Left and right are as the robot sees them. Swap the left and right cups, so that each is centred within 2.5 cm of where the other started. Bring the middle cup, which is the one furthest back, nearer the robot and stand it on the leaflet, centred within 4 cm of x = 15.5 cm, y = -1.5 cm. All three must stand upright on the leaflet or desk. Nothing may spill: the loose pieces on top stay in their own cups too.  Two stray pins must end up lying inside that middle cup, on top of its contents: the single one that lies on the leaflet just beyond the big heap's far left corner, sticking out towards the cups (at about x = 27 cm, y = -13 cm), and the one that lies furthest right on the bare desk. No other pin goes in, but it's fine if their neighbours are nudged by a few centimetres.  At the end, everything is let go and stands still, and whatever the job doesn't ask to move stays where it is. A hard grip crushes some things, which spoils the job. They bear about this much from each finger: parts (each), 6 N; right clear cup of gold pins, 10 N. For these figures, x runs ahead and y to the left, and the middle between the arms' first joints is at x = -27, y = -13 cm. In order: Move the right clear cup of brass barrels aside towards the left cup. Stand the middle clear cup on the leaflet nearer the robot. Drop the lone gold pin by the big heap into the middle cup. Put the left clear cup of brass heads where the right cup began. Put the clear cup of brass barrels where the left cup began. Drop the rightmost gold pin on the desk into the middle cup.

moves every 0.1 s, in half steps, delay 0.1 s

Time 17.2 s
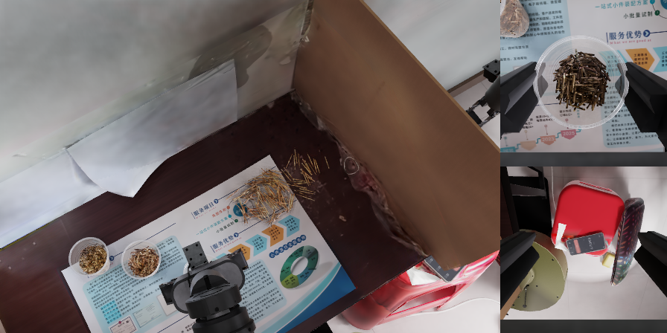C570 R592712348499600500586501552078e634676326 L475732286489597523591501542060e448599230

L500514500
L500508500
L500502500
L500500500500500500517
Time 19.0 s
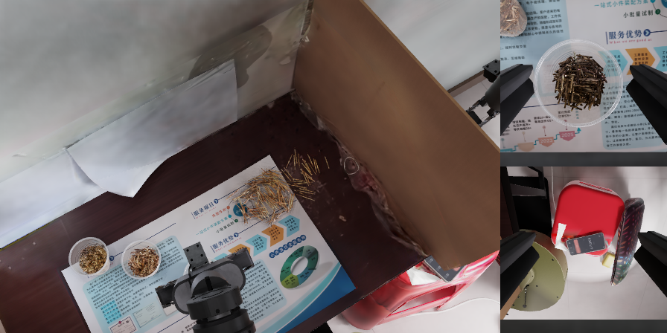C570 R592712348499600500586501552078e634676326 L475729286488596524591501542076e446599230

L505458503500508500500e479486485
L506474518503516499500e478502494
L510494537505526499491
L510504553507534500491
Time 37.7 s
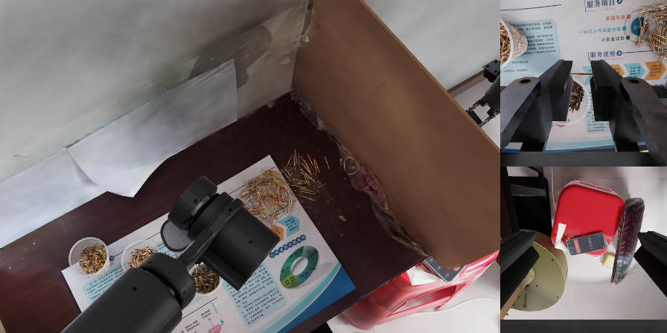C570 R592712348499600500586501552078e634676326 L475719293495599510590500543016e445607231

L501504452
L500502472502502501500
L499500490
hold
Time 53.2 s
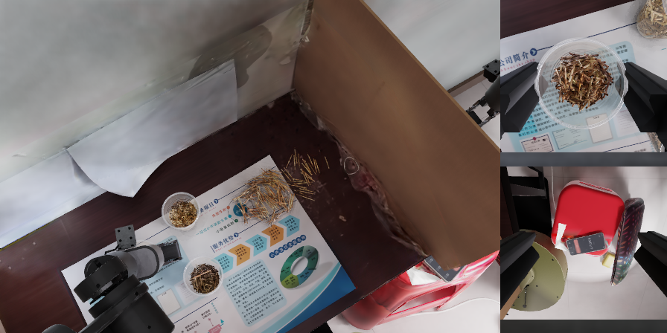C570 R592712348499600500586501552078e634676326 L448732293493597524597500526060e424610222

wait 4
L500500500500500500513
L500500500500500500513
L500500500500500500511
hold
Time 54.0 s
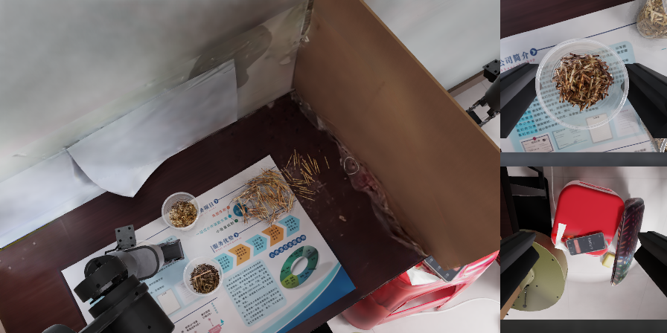C570 R592712348499600500586501552078e634676326 L448732293493597524597500526071e424610222

hold
hold
hold
L500500500500500500489
L500500500500500500489
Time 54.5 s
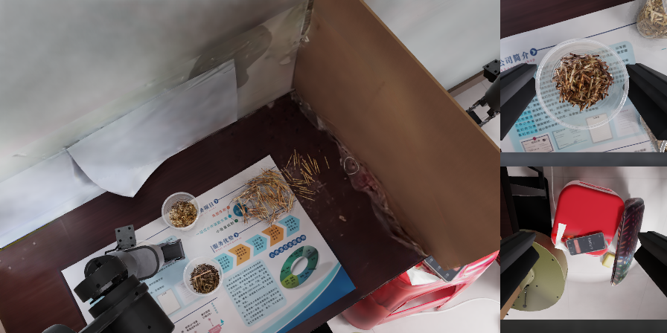C570 R592712348499600500586501552078e634676326 L448732293493597524597500526070e424610222

L500500500500500500491
hold
hold
hold
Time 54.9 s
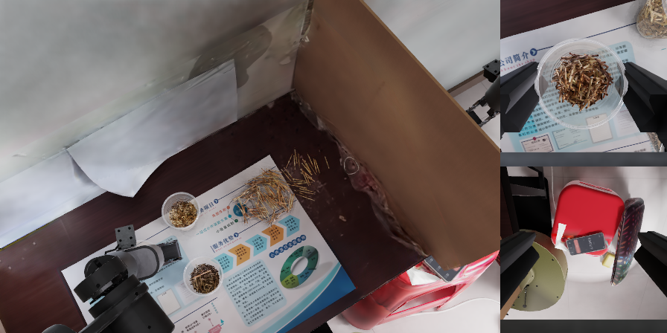C570 R592712348499600500586501552078e634676326 L448732293493597525597500526060e424609222

L500496500
L500492500
L500482500
L500476500
L499480502
L499486502
L500494500
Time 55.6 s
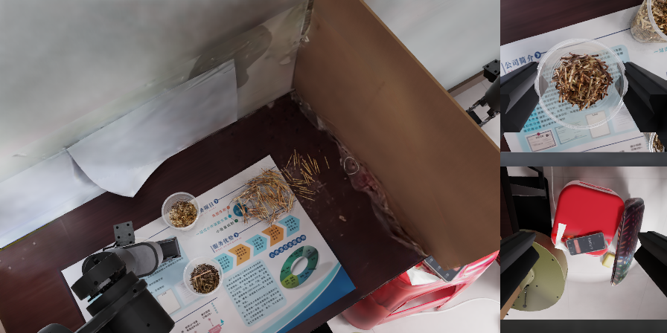C570 R592712348499600500586501552078e634676326 L448728294493597525597501526060e424608221

hold
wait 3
L493498500
L487498502
L471498501
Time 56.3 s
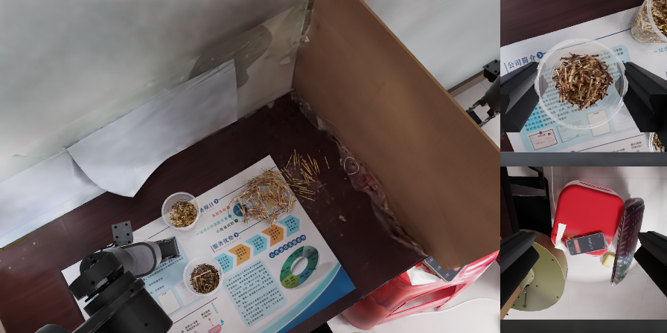C570 R592712348499600500586501552078e634676326 L447728293493597525597501525060e422607220

L457498502
L442498502
L433496502
L436498501
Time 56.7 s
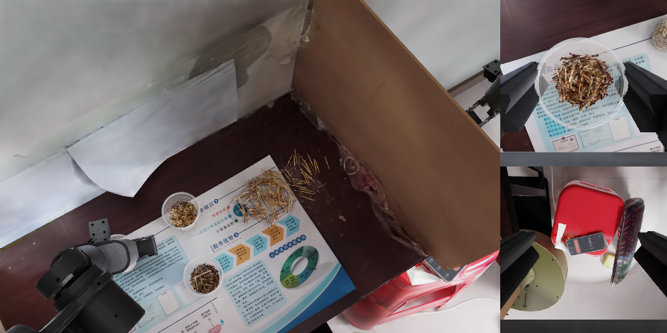C570 R592712348499600500586501552078e634676326 L436727294493597525597501525060e418609217

L447500503
L467512501
L482522499
L494522499
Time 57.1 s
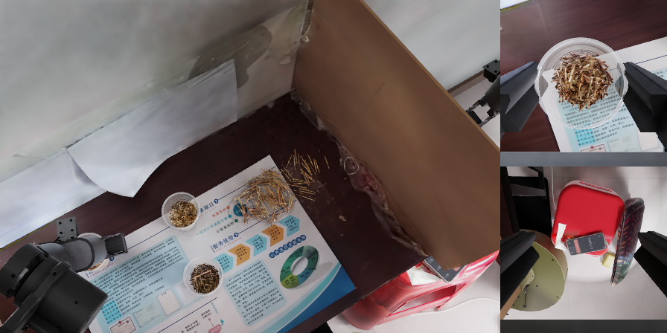C570 R592712348499600500586501552078e634676326 L428729294493597524597500526060e415611214

L500520500
L500516500
L500512500
L500508500
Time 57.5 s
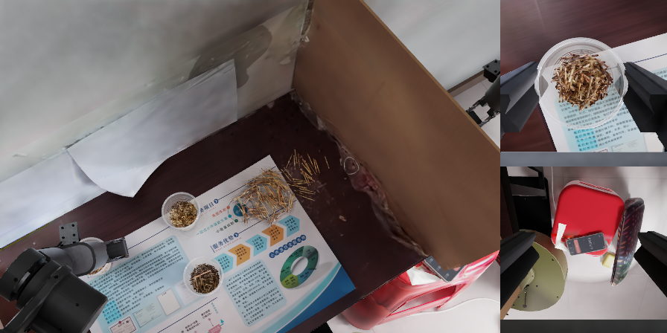C570 R592712348499600500586501552078e634676326 L427732294493597524597500526060e415613215

hold
L500500500500500500518
L500500500500500500518
L500500500500500500514
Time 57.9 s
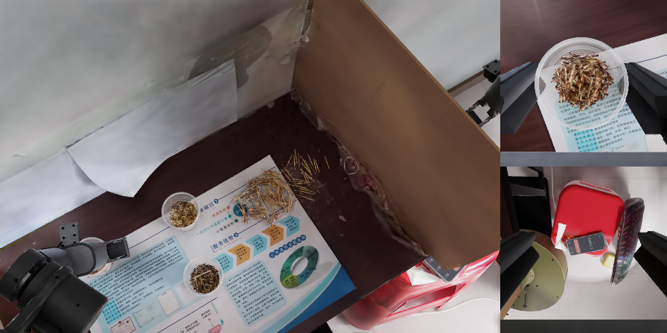C570 R592712348499600500586501552078e634676326 L427732294493597524597500526073e415613215

L500500500500500500505
hold
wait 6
R500500500500500500460 L502488497
R500500500500500500460 L502474492
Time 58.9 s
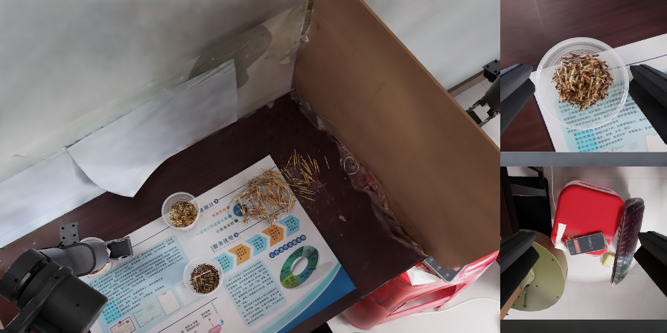C570 R592712348499600500586501552069e635676326 L427732294493597524597500526076e414612214

R500500500500500500460 L503450488
R500500500500500500481e524484510 L503430483
Re531478514 L505420484
R502500501500500500505 L506416487
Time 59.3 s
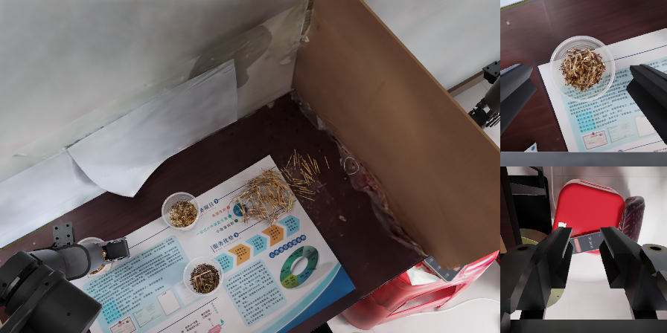C570 R592712347500600499586501552028e636675327 L428719291493597524597501525076e413605211

L505436491
L503462495
Re526480511 L502482497
Re522482511 L501496498
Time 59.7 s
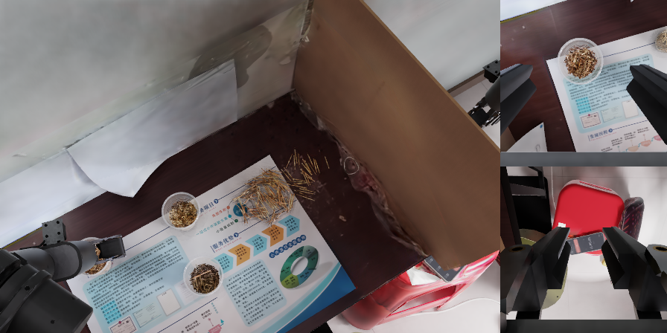C570 R592712347499600499586501551028e638673327 L429709289493597525597501526076e413599207

hold
hold
hold
hold
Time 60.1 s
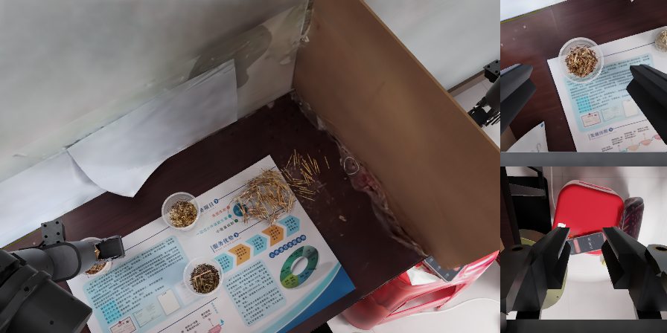C570 R592712347500600499586501552028e640672328 L429709289493597525597501526076e413599207

hold
hold
hold
hold
